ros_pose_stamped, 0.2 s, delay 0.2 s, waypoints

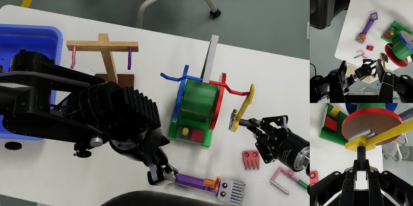R 417 -144 129, 51 65 -56, 71 5 70, 18. L 231 46 345, 4 -41 -91, 87 46 -16, 61. Camera 78 32 1034, 35 9 -93, 25 -97 0
right_pose: {position: {x: 0.4170, y: -0.1444, z: 0.1289}, orientation: {x: 0.509, y: 0.723, z: 0.467, w: 0.028}}
right_gripper: {position: 0.0178}
left_pose: {position: {x: 0.2311, y: 0.0458, z: 0.3452}, orientation: {x: 0.493, y: 0.844, z: -0.169, w: 0.124}}
left_gripper: {position: 0.0609}

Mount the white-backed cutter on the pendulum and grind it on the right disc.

right_pose: {position: {x: 0.4152, y: -0.1326, z: 0.1240}, orientation: {x: 0.504, y: 0.723, z: 0.471, w: 0.026}}
right_gripper: {position: 0.0000}
left_pose: {position: {x: 0.2306, y: 0.0461, z: 0.3445}, orientation: {x: 0.493, y: 0.844, z: -0.168, w: 0.124}}
left_gripper: {position: 0.0616}
